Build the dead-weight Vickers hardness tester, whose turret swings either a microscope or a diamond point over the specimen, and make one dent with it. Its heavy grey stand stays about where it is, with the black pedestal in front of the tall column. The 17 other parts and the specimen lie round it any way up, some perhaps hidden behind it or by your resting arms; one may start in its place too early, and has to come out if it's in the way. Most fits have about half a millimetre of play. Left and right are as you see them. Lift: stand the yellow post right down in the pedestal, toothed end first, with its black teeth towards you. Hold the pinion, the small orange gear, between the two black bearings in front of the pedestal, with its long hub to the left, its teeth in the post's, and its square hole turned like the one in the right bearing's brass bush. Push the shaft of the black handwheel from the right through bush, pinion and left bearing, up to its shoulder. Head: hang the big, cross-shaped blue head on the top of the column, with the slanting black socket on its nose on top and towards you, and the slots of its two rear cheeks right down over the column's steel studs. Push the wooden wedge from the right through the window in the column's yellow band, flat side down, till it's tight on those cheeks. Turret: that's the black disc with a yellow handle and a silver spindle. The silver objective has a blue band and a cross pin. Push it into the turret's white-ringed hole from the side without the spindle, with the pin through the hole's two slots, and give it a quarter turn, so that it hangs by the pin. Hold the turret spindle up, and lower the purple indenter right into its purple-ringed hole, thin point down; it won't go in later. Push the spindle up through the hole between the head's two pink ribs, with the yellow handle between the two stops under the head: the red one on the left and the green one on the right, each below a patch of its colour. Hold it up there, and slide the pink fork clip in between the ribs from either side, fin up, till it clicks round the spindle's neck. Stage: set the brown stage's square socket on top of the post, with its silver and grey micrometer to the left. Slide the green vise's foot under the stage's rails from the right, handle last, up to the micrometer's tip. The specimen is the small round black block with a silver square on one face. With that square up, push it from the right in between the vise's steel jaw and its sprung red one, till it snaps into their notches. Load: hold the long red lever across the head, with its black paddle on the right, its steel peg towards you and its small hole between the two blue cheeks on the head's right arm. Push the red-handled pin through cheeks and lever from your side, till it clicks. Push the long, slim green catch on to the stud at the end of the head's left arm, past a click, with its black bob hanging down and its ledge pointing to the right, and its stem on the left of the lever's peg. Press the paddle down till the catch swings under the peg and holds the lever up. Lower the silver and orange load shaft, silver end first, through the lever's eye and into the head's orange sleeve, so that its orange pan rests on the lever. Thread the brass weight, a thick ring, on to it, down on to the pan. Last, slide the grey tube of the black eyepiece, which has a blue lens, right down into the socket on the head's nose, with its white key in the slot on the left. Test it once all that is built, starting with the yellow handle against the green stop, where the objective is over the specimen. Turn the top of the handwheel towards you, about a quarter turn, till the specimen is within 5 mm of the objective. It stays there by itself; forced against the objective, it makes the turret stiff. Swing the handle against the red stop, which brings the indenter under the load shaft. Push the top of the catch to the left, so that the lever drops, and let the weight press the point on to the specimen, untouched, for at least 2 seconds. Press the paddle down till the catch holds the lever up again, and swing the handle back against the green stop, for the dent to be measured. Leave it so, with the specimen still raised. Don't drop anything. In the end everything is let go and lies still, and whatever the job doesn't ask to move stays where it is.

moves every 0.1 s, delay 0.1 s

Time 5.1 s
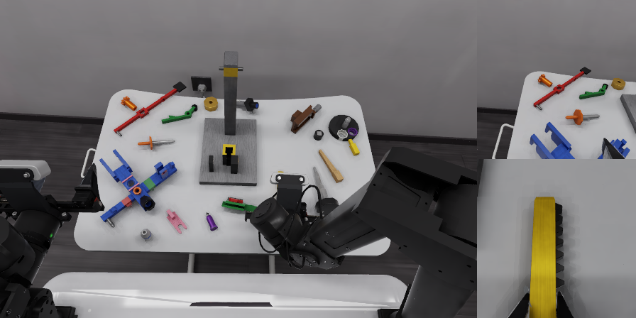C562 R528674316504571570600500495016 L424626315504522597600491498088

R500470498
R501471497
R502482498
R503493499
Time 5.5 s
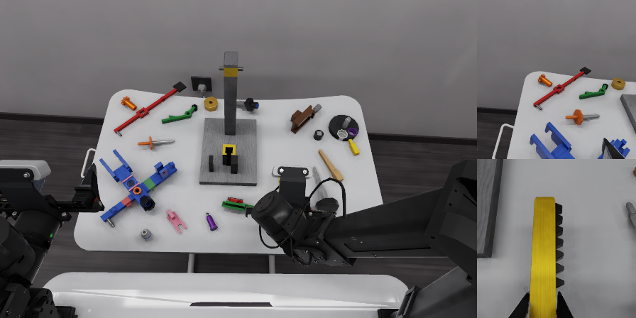C562 R527665316503571570600500496016 L424626315504522597600491498088

R502499500
R501498501
R501498501
R501498501
R501498501
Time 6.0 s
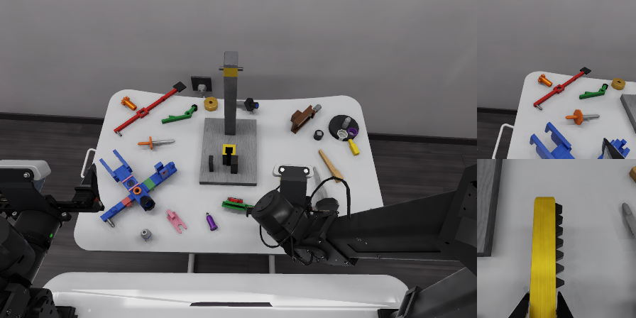C562 R528665315504572570600499496016 L424626315504522597600491498088

R500498501
hold
hold
hold
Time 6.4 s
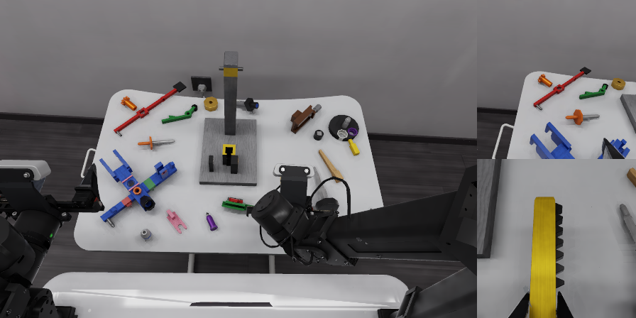C562 R528664315504571570600499495016 L424626315504522597600491498088

R494494505495504505490
R488488511490508510490
R486485512486511514490
R489487507484511514490
R492488504484512513490
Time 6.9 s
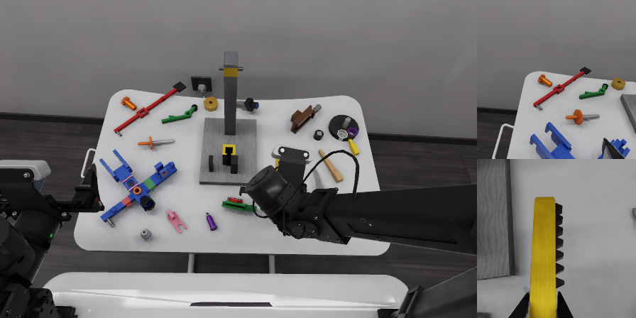C562 R523658321501579561598512482016 L424626315504522597600491498088

R492487503484512513490
R492487503485512513490
R492488502485512513490
R492489502485513513490
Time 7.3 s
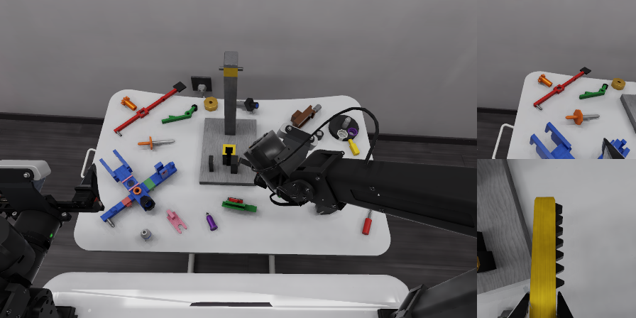C562 R520652323497587549591522466016 L424626315504522597600491498088

R492490502485513514490
R491492501485513514490
R489492501485513514490
R488493502486513514490
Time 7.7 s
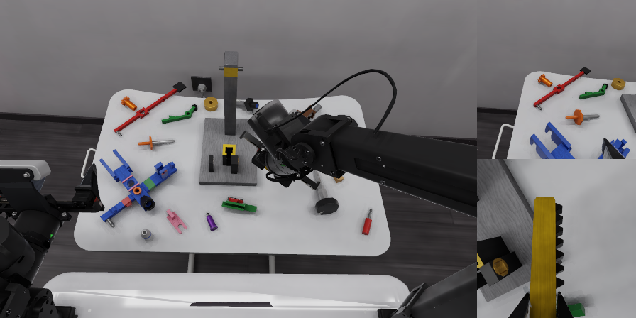C562 R517647326489593534578529444016 L424626315504522597600491498088

R487492502486513515490
R487492503486513515490
R486492503486513515490
R485493504486513515490
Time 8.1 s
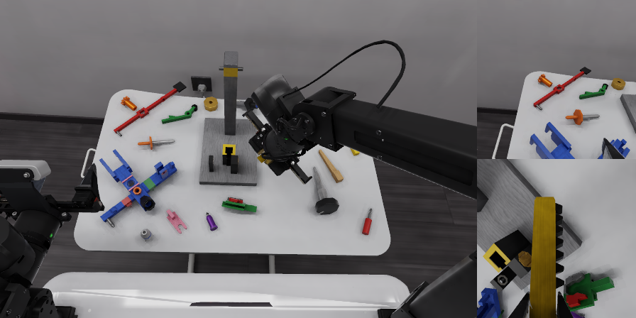C562 R513643329478595524561532428016 L424626315504522597600491498088

R484493504486513516490
R484493505486513516490
R483492505486512516490
R483491506486512516490
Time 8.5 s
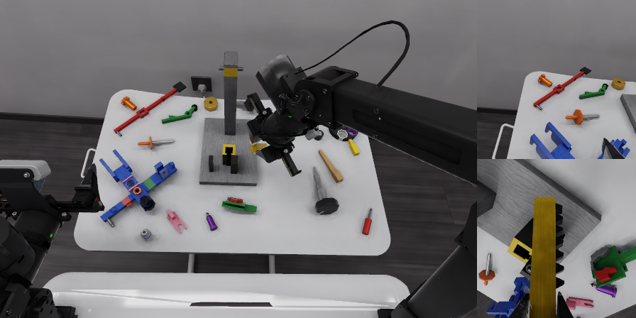C562 R508641333466593515542529414016 L424626315504522597600491498088

R482491506486512517490
R482491506486512517490
R482490507485511517490
R481489508486511518490
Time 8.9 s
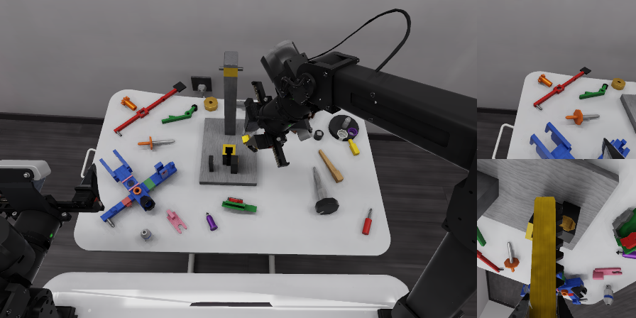C562 R503638336452587509522522405016 L424626315504522597600491498088

R481489508485511518490
R482490508485510517490
R483490507487508516490
R486492504490505514490
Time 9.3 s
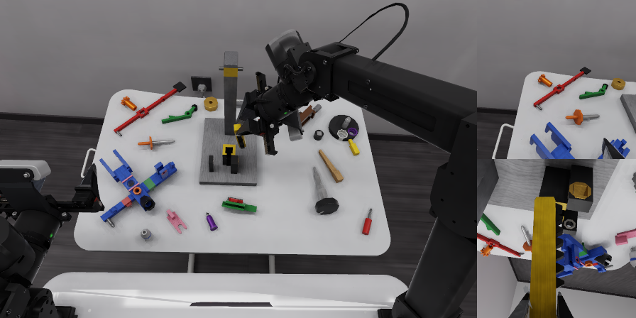C562 R499636341439579504505509400016 L424626315504522597600491498088

R489497502493503511490
R491500501495501508490
R492503499495500507490
R493504498495500507490
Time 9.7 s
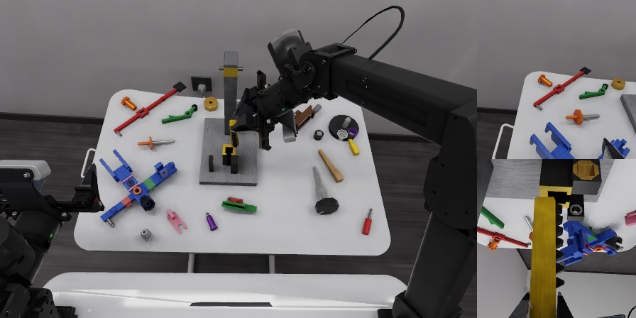C562 R497636342434575503500503400016 L424626315504522597600491498088

R493504499496500507490
R493502499496500507490
R494500498497499506490
R495498497498498505490
